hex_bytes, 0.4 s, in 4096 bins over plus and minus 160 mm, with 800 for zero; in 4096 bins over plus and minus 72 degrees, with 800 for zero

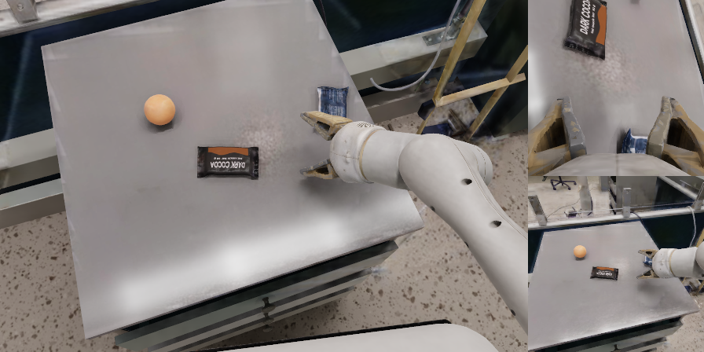R 69 673 360, -63 62 48, 0 -61 79, 88. Camera 740, -1 91 40, 100 1 0

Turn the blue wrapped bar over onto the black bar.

63395981C8FE66F4737C8
